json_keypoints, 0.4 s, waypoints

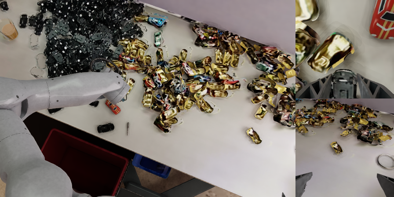R 252 -397 192, 75 32 -58, 39 -92 -1, 78. L 402 321 34, 26 34 -90, -93 33 -14, 30. Camera 94 12 1099, 28 12 -95, 38 -93 0
{"right": {"points": [162.4, -435.6, 261.4, 233.0, -351.4, 192.5, 271.3, -442.1, 191.1]}, "left": {"points": [370.5, 280.4, 142.8, 378.3, 329.6, 30.8, 425.2, 312.9, 38.0]}}

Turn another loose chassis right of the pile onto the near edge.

{"left": {"points": [351.6, 293.7, 189.9, 376.2, 314.8, 72.6, 413.7, 309.3, 86.4]}}
